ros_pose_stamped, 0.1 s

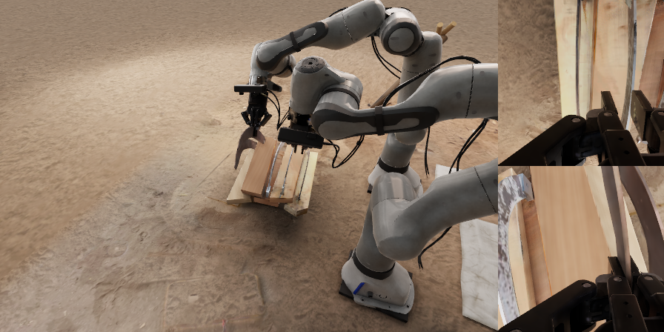R 533 -20 259, -16 59 -80, 98 -3 -21, 5. L 315 86 328, 7 -26 -96, 98 17 3, 18. Camera 110 861 943, 34 -67 -66, -89 -45 -1
right_pose: {position: {x: 0.5334, y: -0.0200, z: 0.2586}, orientation: {x: -0.702, y: -0.636, z: -0.147, w: 0.284}}
right_gripper: {position: 0.0053}
left_pose: {position: {x: 0.3150, y: 0.0856, z: 0.3277}, orientation: {x: 0.638, y: 0.757, z: -0.078, w: 0.113}}
left_gripper: {position: 0.0184}

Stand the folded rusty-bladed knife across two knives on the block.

right_pose: {position: {x: 0.5327, y: -0.0248, z: 0.2511}, orientation: {x: -0.698, y: -0.633, z: -0.155, w: 0.297}}
right_gripper: {position: 0.0003}
left_pose: {position: {x: 0.3150, y: 0.0857, z: 0.3277}, orientation: {x: 0.639, y: 0.757, z: -0.077, w: 0.112}}
left_gripper: {position: 0.0182}
